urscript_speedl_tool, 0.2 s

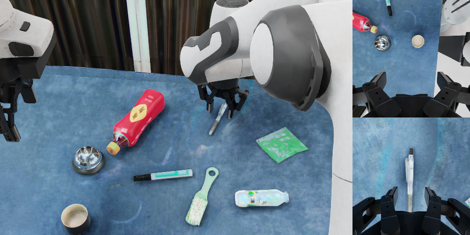R 120 775 750, 0 100 -1, 91 -1 -41, 46. L -266 501 465, 0 100 -1, -5 -1 -100, 85. Camera 815, 0 73 68, 100 0 0

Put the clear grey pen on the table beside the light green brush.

speedl(in_tool([0.000, 0.001, 0.003, 0.00, 0.00, 0.00]), a=5) # right
rq_move(117) # right
speedl(in_tool([0.000, 0.000, 0.000, 0.00, 0.00, 0.00]), a=5) # left
rq_move(0) # left
